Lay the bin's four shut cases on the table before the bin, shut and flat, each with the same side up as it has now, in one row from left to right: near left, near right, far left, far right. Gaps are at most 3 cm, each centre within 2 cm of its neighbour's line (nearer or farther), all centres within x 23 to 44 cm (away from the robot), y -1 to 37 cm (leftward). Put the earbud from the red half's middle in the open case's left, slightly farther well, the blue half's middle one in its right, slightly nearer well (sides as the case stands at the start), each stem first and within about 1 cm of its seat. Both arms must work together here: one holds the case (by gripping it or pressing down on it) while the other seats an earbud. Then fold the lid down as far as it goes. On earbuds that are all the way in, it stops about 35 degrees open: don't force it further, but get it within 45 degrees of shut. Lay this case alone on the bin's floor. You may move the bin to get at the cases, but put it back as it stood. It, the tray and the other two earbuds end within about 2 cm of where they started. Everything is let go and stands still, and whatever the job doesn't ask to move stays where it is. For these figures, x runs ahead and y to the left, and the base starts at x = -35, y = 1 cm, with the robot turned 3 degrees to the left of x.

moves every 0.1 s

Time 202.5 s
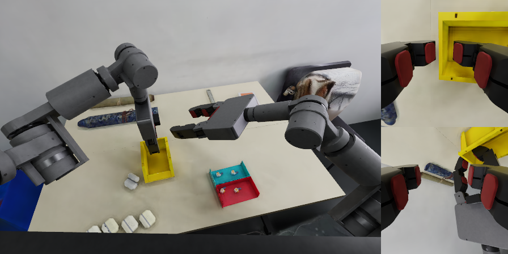C547 R495634381432557546445500417106e616606293 L459665376497599513520514403018e416573314 E500548

L500500500500500500474
hold
hold
hold
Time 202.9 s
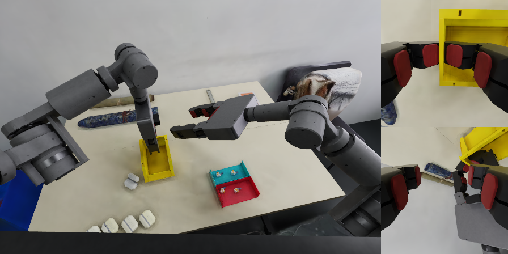C547 R495634381432557546445500417106e616606293 L459665376497599513520514403001e416573314 E500548

hold
L500501500
L500502500
L500502500
L500503500
L500504500
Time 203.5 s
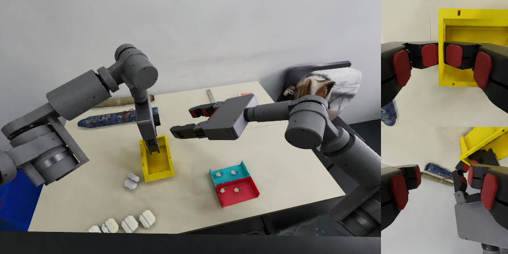C547 R495634381432557546445500417106e616606293 L460666376497599513520514403001e416573314 E500548

L500504500
L500503500
L502502501500502500499
L503501503500504500499
